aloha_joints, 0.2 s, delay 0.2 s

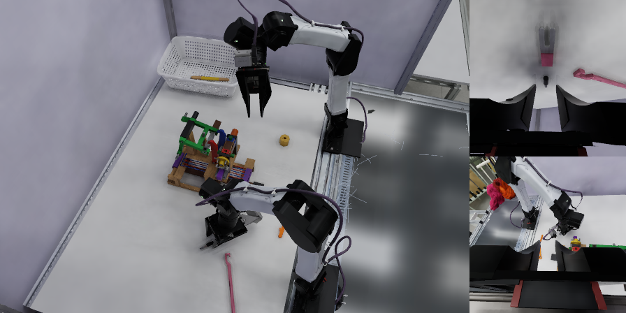R joints 28 100 119 -68 -67 -36, 256 -3 376, -20 94 -28, 97 15 -17, 29. L joints -22 98 57 -46 -9 114, 311 245 31, 12 12 -99, -71 70 0, 40. Camera 126 621 1074, 16 -55 -82, -96 -28 -1
[-0.380, 1.711, 1.000, -0.803, -0.165, 1.987, 0.48, 0.486, 1.746, 2.069, -1.180, -1.165, -0.633, 0.34]

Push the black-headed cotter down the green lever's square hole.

[-0.372, 1.741, 0.978, -0.748, -0.166, 1.996, 0.48, 0.486, 1.746, 2.069, -1.180, -1.165, -0.633, 0.35]
